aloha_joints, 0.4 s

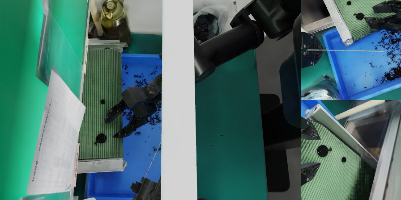R joints -1 -3 31 -104 0 43 3, 466 61 219, 68 45 -58, 53 -84 -3, 46. L joints -125 65 -146 -141 11 44 -38, 368 239 336, 25 -7 -97, -88 39 -26, 1. Camera 345 203 1122, 0 -25 -97, -100 -2 0
[-2.190, 1.139, -2.550, -2.469, 0.194, 0.776, -0.662, 0.01, -0.024, -0.048, 0.532, -1.807, -0.004, 0.743, 0.054, 0.44]

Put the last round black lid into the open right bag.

[-2.190, 1.139, -2.550, -2.469, 0.194, 0.776, -0.662, 0.00, -0.205, -0.034, 0.582, -1.578, -0.036, 0.669, 0.097, 0.45]
